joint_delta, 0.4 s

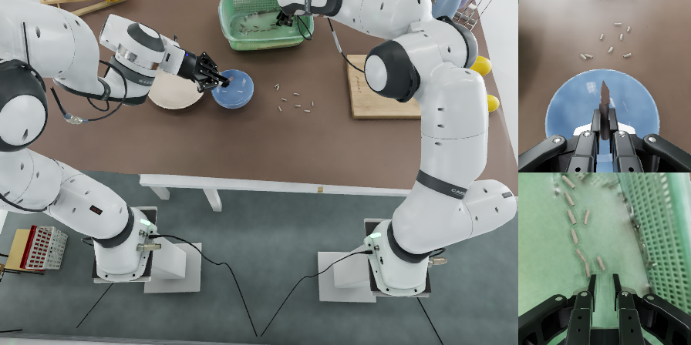R joints 19 46 6 -78 16 143 -76, 734 -36 25, 21 36 -91, 98 -7 21, 21. L joints -29 -8 5 -148 -77 135 125, 417 126 88, 7 -76 -65, -100 -10 0, 11. Camera -199 -11 923, 37 2 -93, 5 -100 0

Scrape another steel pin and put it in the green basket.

R460389506472516335508499 L500500500500500500500489
